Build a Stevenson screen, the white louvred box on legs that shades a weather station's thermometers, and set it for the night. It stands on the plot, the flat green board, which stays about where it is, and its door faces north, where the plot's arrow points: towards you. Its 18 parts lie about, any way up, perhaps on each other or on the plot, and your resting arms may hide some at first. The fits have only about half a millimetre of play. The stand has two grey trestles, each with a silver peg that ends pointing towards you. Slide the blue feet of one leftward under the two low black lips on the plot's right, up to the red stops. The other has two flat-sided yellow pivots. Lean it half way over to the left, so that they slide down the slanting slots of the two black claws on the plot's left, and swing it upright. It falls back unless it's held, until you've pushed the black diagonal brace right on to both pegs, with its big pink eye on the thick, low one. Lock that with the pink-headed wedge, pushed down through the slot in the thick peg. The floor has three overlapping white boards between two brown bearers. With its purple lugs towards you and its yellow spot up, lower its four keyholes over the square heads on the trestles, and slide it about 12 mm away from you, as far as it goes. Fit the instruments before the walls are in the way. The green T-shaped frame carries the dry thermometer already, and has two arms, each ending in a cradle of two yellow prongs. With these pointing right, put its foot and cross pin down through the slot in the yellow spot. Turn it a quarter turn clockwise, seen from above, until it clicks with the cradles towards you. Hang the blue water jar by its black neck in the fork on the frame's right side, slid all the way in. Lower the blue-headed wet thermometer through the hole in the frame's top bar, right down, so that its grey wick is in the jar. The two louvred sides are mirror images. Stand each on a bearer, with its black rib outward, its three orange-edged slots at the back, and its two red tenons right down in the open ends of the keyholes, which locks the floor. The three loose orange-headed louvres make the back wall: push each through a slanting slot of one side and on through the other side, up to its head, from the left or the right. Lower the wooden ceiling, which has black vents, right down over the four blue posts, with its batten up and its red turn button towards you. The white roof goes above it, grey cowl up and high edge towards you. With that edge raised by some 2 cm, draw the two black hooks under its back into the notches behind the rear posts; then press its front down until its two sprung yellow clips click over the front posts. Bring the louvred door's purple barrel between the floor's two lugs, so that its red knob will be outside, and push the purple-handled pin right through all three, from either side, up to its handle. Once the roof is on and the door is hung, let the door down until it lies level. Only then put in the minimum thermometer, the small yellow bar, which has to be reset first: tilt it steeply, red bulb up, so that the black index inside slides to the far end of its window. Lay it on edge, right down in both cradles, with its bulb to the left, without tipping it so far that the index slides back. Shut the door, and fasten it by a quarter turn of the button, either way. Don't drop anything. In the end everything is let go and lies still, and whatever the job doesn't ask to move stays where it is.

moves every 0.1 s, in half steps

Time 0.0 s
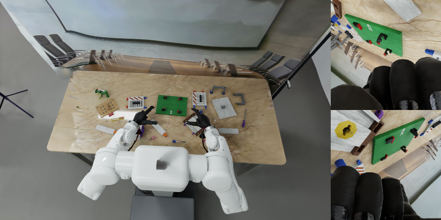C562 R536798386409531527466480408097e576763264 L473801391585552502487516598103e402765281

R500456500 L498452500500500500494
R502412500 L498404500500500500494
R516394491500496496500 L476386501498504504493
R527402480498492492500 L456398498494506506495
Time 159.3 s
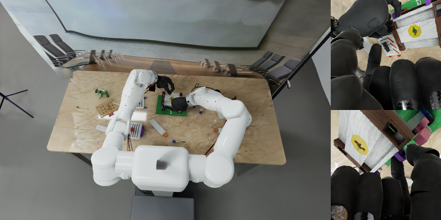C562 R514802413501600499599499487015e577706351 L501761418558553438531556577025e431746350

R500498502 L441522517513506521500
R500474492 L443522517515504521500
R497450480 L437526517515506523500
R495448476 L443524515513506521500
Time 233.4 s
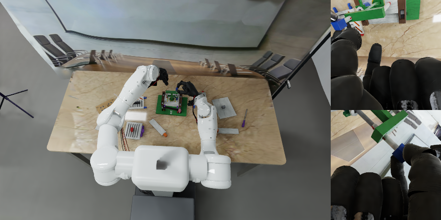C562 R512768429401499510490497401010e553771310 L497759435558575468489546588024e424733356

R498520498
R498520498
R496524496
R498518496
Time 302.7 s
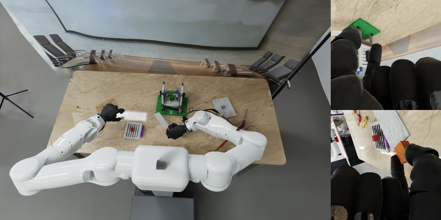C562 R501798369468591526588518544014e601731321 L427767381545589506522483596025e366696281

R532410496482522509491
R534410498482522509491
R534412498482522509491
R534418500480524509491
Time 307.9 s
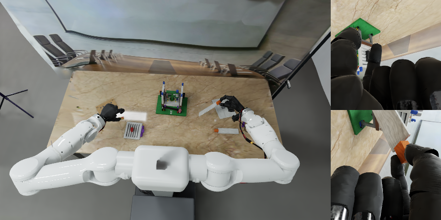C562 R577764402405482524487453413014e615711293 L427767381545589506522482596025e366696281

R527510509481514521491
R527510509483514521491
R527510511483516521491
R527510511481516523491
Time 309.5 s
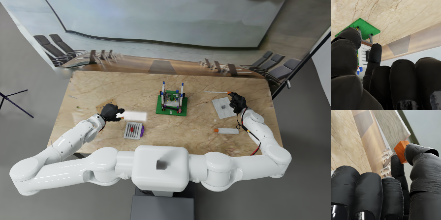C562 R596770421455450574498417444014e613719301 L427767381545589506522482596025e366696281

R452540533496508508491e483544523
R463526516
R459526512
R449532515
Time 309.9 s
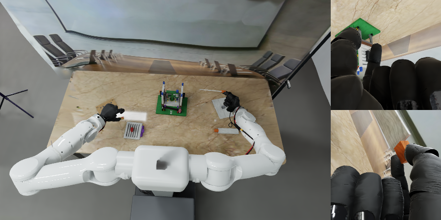C562 R588774426459449576498417444014e610725304 L427767381545589506522482596025e366696281

R431538516
R435538514
R443536511
R450532509
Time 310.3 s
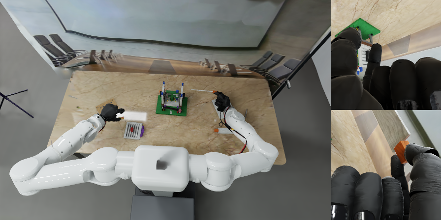C562 R576780430459449576499417444014e607731309 L427767381545589506522482596025e366696281

R462526506
R478518503
R482516503
R480516503
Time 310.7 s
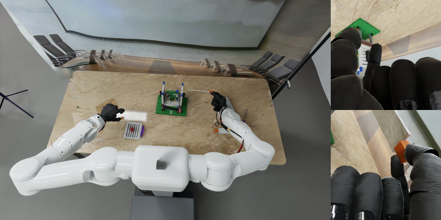C562 R571783431459449576499417444014e605733311 L427767381545589506522482596025e366696281

R476514503
R482512503
R486512503
R486510503
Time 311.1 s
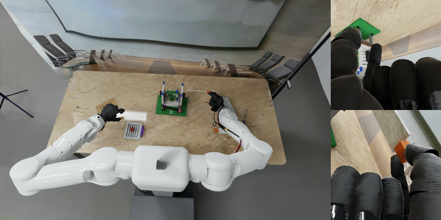C562 R568785432459450576499417445014e604735313 L427767381545589506522482596025e366696281

R486510503
R486510503
R490506501
R496504498
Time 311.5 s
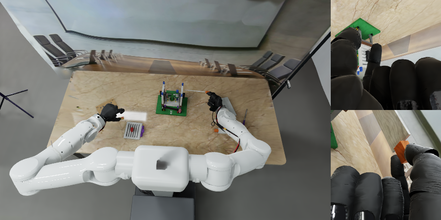C562 R566786433459450576499417445014e603736313 L427767381545589506522482596025e366696281

hold
R496502498
R496502498
R498502498
hold
R498504498
R498504498
hold
R498502498
R498502498
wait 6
R496506500500498504491
R494512500500498506491
R496514500498498506491
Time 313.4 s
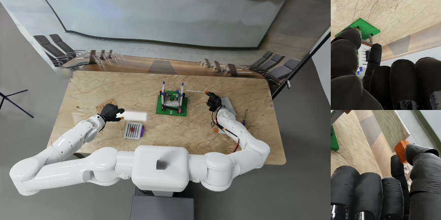C562 R565787433459449575502417444014e602736314 L427767381545589506522482596025e366696281

R498510498
R502506498
R502504498
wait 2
R500502500
hold
R492500500
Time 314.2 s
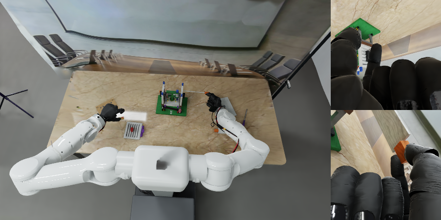C562 R565788432459449575503417445014e602737314 L427767381545589506522482596025e366696281

R488500503
R484500503
R484500501
R484500501
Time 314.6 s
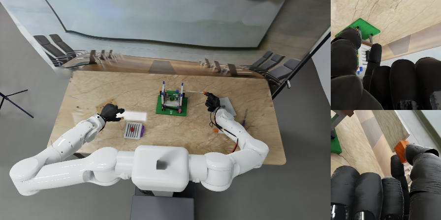C562 R563788433459449576503417445014e601737315 L427767381545589506522482596025e366696281

R482500501
R484500501
R484500501
R484500503
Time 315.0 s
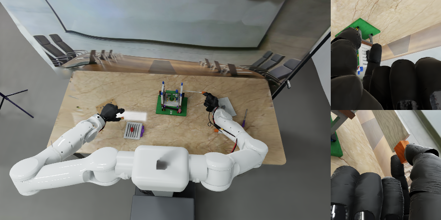C562 R560788433459449576503417445014e601738315 L427767381545589506522482596025e366696281

R484500503
R484500501
R484500501
R484500501
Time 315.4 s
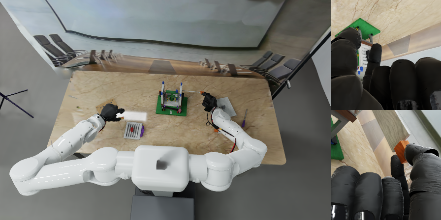C562 R558788433459449576503417445014e600738316 L427767381545589506522482596025e366696281

R482500501
R482498503
R482498503
R484498501
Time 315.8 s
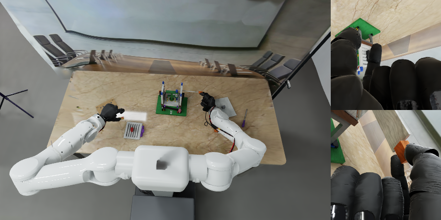C562 R555788433459449576503416445014e599739316 L427767381545589506522482596025e366696281

R484498501
R484500503
R482500503
R484498503
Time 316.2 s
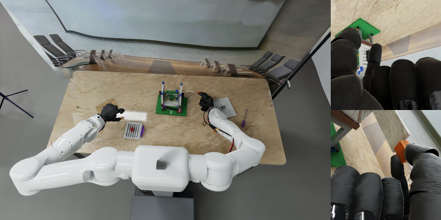C562 R552788434459449576503417445014e598740317 L427767381545589506522482596025e366696281

R486498501
R484498501
R484500503
R484498503
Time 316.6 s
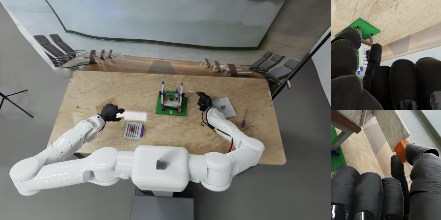C562 R550788434459449576503416445014e598740318 L427767381545589506522482596025e366696281

R484498503
R484498501
R484500501
R484500503
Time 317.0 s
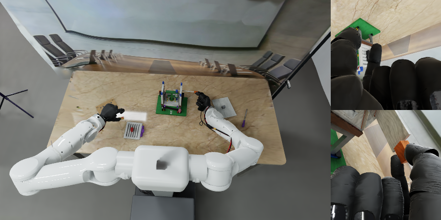C562 R547788434459449576503417445014e597741318 L427767381545589506522482596025e366696281

R484500503
R486498501
R486498501
R482500501
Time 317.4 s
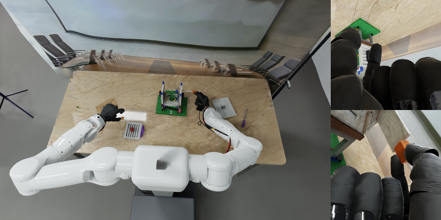C562 R545788435459449576503417445014e596741319 L427767381545589506522482596025e366696281

R484500503
R484500503
R484500501
R486500501
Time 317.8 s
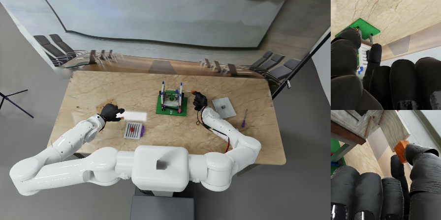C562 R542788435459449576503417445014e595742320 L427767381545589506522482596025e366696281

R484500501
R482500501
R484500501
R484500501
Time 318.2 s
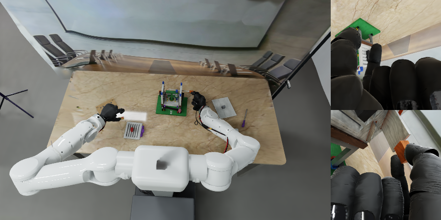C562 R540788435460449576503417445014e594742320 L427767381545589506522482596025e366696281

R484500503
R486500501
R494500500
hold
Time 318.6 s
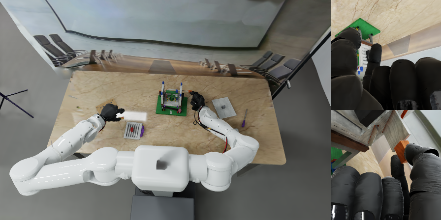C562 R538788435459449576503417445014e594743321 L427767381545589506522482596025e366696281

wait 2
R496498500500500496491
R496496500498502494491
R492496500
R488498501
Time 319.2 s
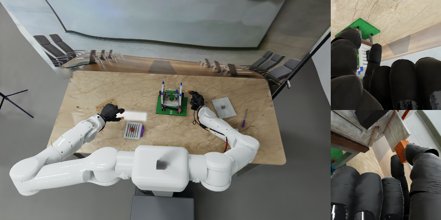C562 R537787435459450576500416446014e594742322 L427767381545589506522482596025e366696281

R488500501
R486500501
R484500501
R484500501
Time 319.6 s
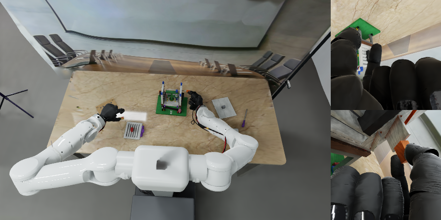C562 R534787436459450576500416446014e593743322 L427767381545589506522482596025e366696281

R486500501
R486500501
R484500501
R484500501
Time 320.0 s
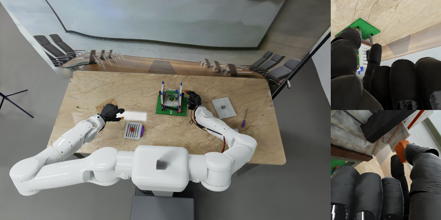C562 R532787436459450577500416446014e592743323 L427767381545589506522482596025e366696281

R484500501
R484500501
R486500501
R486500501
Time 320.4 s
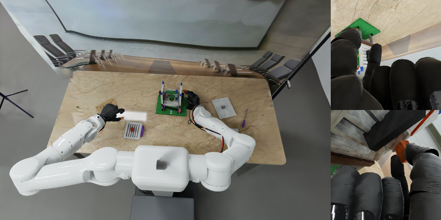C562 R529787436459450577500416446014e590744324 L427767381545589506522482596025e366696281

R484500503
R490500501
R496500500
hold
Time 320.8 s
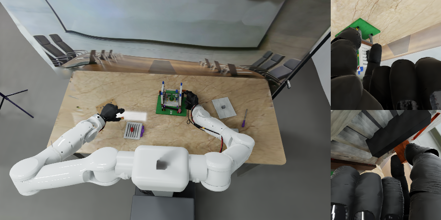C562 R527787436459450576501416446014e590744325 L427767381545589506522482596025e366696281

hold
R498500500
R494500500502500500491
R494500500
hold
R500500500
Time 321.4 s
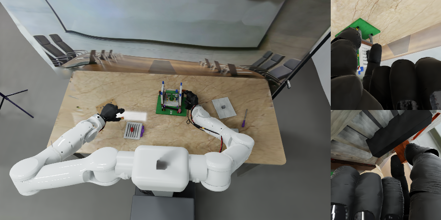C562 R527787437459450576500416445014e589745325 L427767381545589506522482596025e366696281

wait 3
R498502496500500500514
R494502494
R492504492500500500513
R493506490500500500505
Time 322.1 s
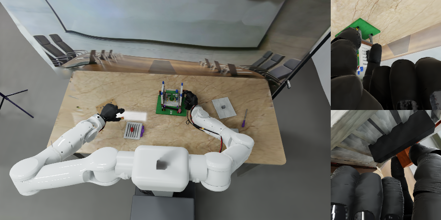C562 R526787436459449576500417445022e589745325 L427767381545589506522482596025e366696281

R498506492
R500504496
hold
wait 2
R530508492
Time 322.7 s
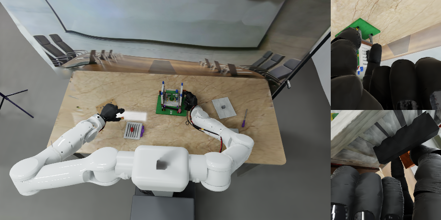C562 R526788435458449576501417445023e590745324 L427767381545589506522482596025e366696281

R559512487
R550510491
R539502482504494496500
R540498468508486492500
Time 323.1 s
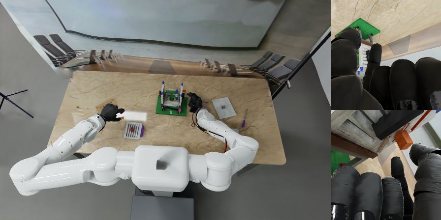C562 R535789431455449573501418443023e594743320 L427767381545589506522482596025e366696281

R554502455509482485500
R543500448511476485500
R539500448513474483500
R539500450513472479500
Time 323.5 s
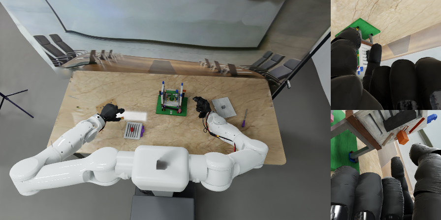C562 R543789421436449558503423436023e602737314 L427767381545589506522482596025e366696281

R532500460511474479500
R527498473511480481500
R519494479511480481500
R519498481509480481500
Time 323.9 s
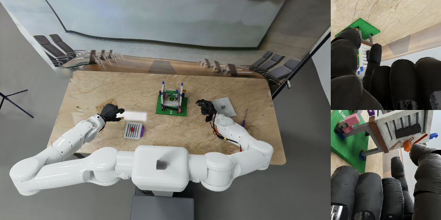C562 R547789414421456542504428431023e605733311 L427767381545589506522482596025e366696281

R519496483509480481500
R515496483511478479500
R515494485511478477500
R515494485511480477500
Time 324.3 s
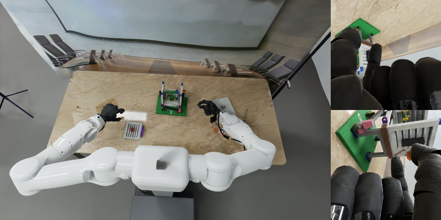C562 R550789409409467525504432427023e606730311 L427767381545589506522482596025e366696281

R515496485511480479500
R513496485511478479500
R513496485511478477500
R515494485511478477500
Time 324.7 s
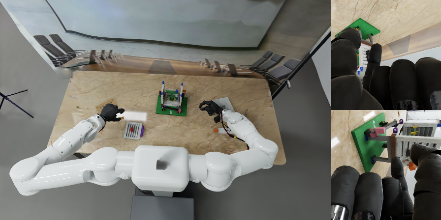C562 R552789405402481507507437423023e607727312 L427767381545589506522482596025e366696281

R515494485509478479500
R515494485509480479500
R513494485511478477500
R511494483511478477500
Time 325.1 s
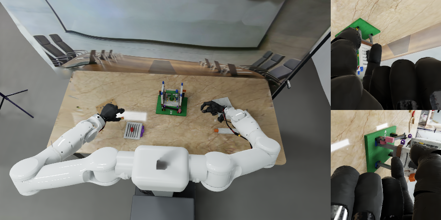C562 R554789401401497490510441420023e608724312 L427767381545589506522482596025e366696281

R511492485511478479500e504494496
R511494483511478479500e504494496
R511492485511478481500
R511494483511478479500
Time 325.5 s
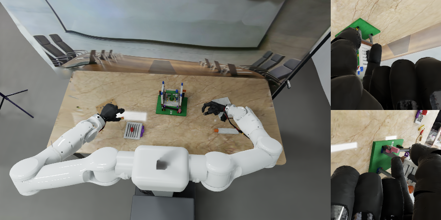C562 R556789396404514474515445418023e609722311 L427767381545589506522482596025e366696281

R511494485511480477500
R511494483511480477500
R511492483511482477500
R511492483511482475500
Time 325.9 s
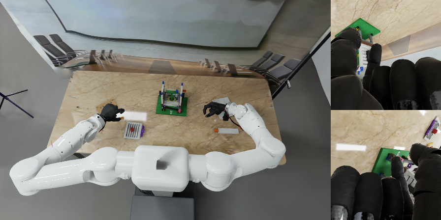C562 R559789392413533462517449416023e610719310 L427767381545589506522482596025e366696281

R511494485511484475500
R511494485511486475500
R513494485511488473500
R511492485513490473500
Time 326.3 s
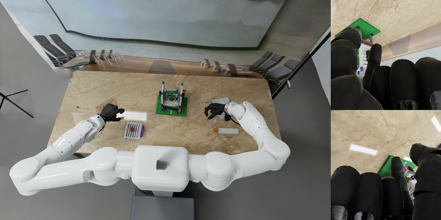C562 R562789389426552457516452414023e612715307 L427767381545589506522482596025e366696281

R511492485513490473500
R511492483513490473500
R511492485512492471500
R511494485512492471500
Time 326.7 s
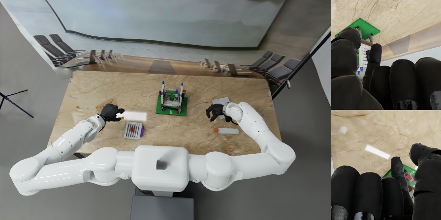C562 R565789385442570458512457411023e614712301 L427767381545589506522482596025e366696281

R511494483512492471500
R513496483512492471500
R513496481513492473500
R513496481513492473500
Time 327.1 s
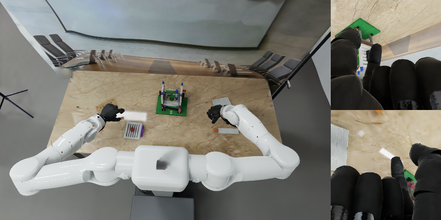C562 R568789382461584463508463407023e615709297 L427767381545589506522482596025e366696281

R513496481512492471500
R511496483510492471500
R509500483510492471500
R509506485512494471500
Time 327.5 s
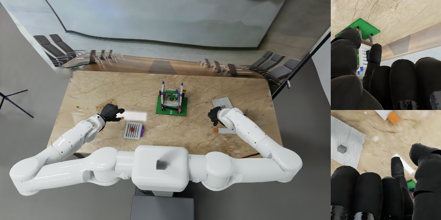C562 R571789379483594470506470405023e615708294 L427767381545589506522482596025e366696281

R505514486513494473500
R503522484513494473500
R503532486513496473500
R499540488513498473500
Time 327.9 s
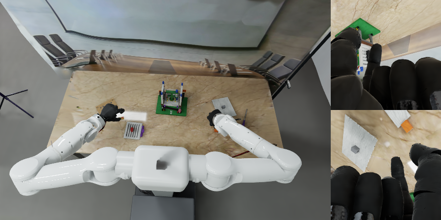C562 R574793378504598481504481402023e615710294 L427767381545589506522482596025e366696281

R495548490513498473500
R493554490513498473500
R492564492515500475500
R492570494515500475500
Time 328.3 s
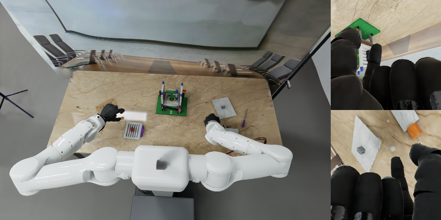C562 R573804378524597494501493400023e613717301 L427767381545589506522482596025e366696281

R494568492511500475500
R494558494509502481500
R496546496509502485500e479548521
R500528496503500490500e488532507
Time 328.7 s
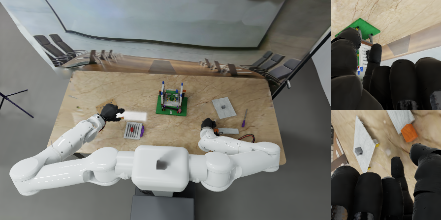C562 R572814377537593501501501400023e609726308 L427767381545589506522482596025e366696281

R500524498504502494500
R500518504508502492500
R498522500504500492500
R500520498502500494500
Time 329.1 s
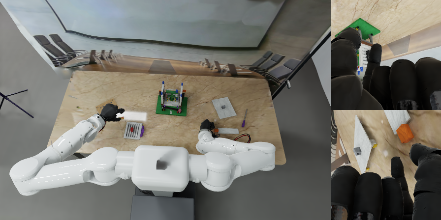C562 R572817378542591504501504400023e607730310 L427767381545589506522482596025e366696281

R502518500504502494500
R500518500504502494500
R500518498504502494500
R500514498504500494500
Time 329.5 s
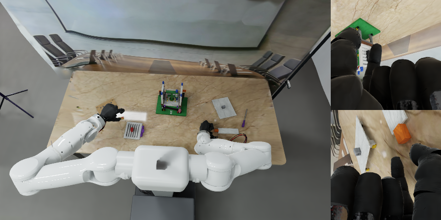C562 R572820378546588507501508400023e605733312 L427767381545589506522482596025e366696281

R500508498
hold
hold
hold
R528506504
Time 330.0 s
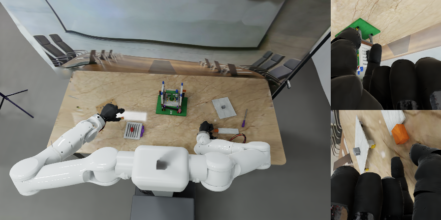C562 R572821378546588508502508400023e604734312 L427767381545589506522482596025e366696281

R553512509
R546506505
R528502504
R520504505
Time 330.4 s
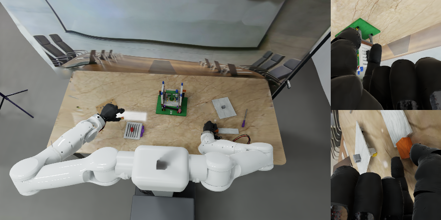C562 R579823379547588508502508400023e606732310 L427767381545589506522482596025e366696281

R518504503
R508506502
R498508502500502500493
R494508502500500500493
